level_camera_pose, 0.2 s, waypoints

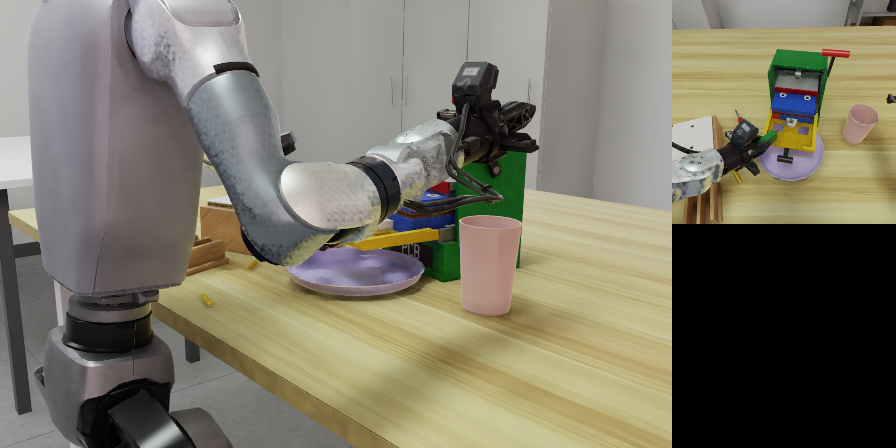R 214 41 751, 78 -25 58, -60 1 80, 0. L -39 184 939, 86 51 -2, 1 1 100, 17. Camera 291, 0 22 97, 100 0 0
R553510438578475558440501580000 L490546485586551498501501600017

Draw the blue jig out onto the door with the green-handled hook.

R554510438578476558441501581000 L479546480585551488513502599000
